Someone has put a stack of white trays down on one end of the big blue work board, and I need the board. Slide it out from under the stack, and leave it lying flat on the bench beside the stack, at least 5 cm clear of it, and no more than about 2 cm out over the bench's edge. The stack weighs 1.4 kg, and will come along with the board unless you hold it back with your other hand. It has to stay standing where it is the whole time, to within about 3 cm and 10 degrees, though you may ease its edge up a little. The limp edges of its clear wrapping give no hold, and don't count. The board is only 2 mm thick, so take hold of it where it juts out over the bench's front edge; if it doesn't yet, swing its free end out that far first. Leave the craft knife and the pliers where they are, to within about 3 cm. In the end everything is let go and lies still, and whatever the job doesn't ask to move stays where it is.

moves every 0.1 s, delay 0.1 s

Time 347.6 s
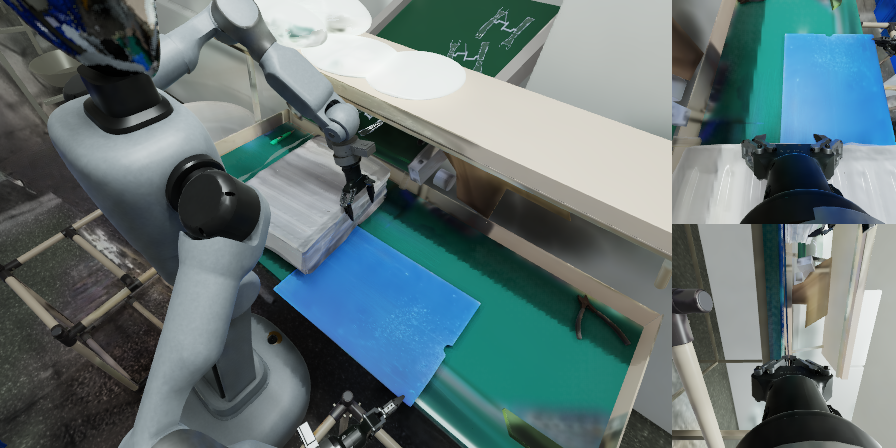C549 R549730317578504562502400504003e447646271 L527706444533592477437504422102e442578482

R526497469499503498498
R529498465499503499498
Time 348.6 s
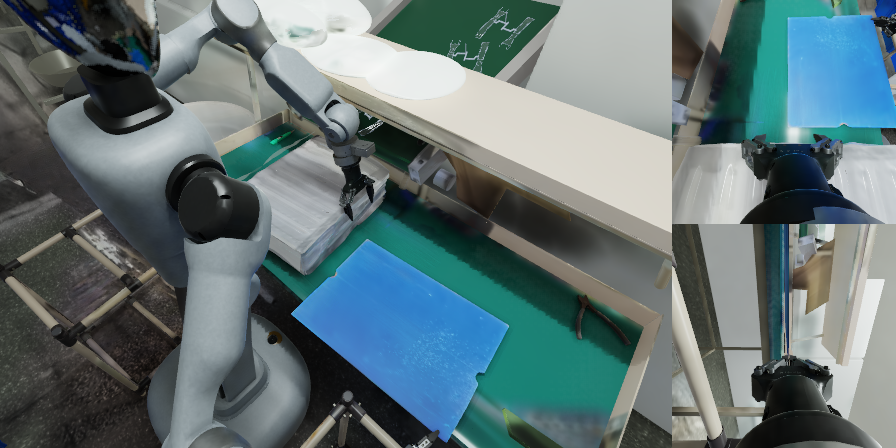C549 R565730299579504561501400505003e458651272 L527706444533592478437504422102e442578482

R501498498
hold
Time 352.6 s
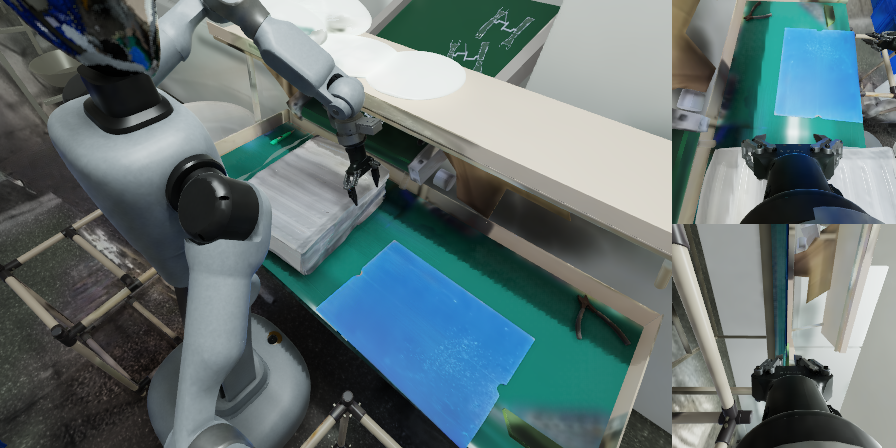C549 R565732288584503553501400505024e458653274 L529688442533592478437504422102e439565478

hold
hold
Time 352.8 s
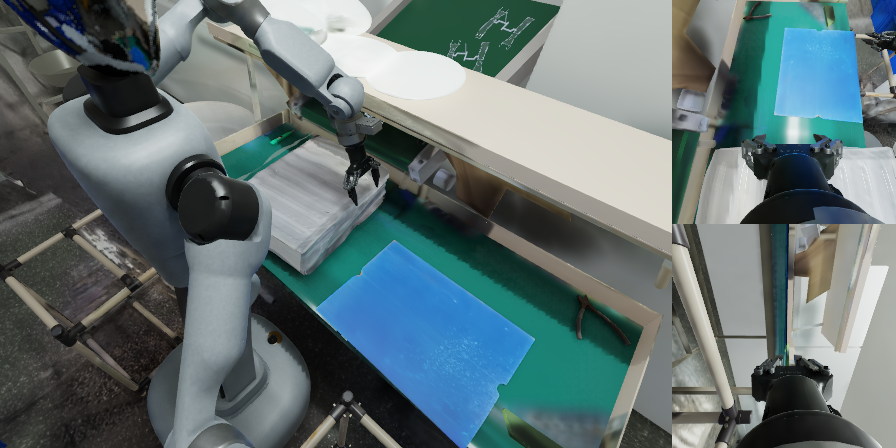C549 R565732288584503553501400505024e458653274 L529688442533592478437504422102e439565478

hold
hold
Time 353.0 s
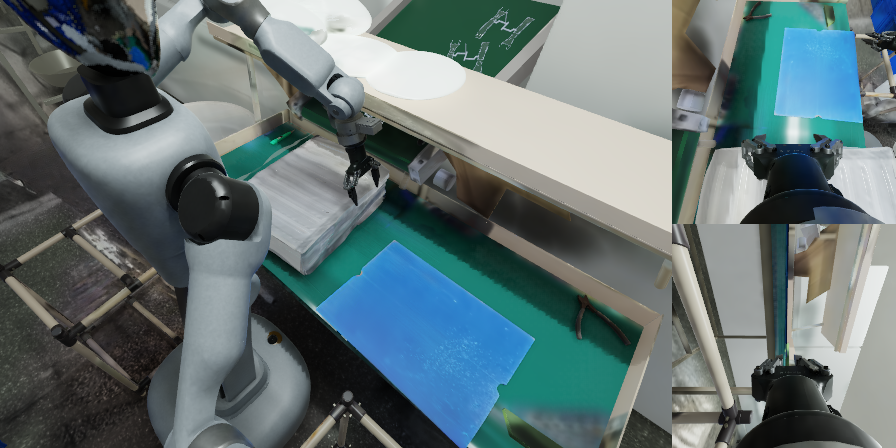C549 R565732288584503553501400505024e458653274 L529688442533592478437504422102e439565478

done
